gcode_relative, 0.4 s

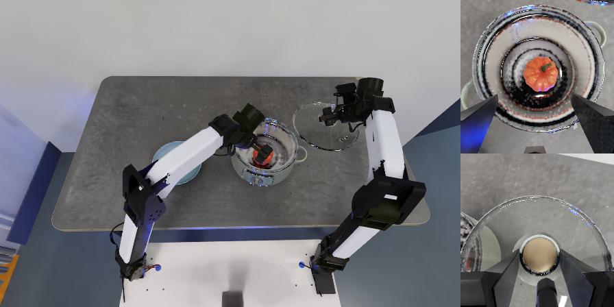R 450 -357 219, 56 13 -82, 22 -98 0, 46. L 354 -81 190, 36 -37 -86, -71 -70 1, 88. Camera -82 18 876, 51 -3 -86, -2 -100 2

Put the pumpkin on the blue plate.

T1 G91 G1 X5.5 Y-15.7 Z-1.1 A0.4 B-0.2 C-0.3 S0.0
T2 G91 G1 X6.9 Y-17.2 Z-1.0 A1.4 B0.9 C-1.2 S88.2
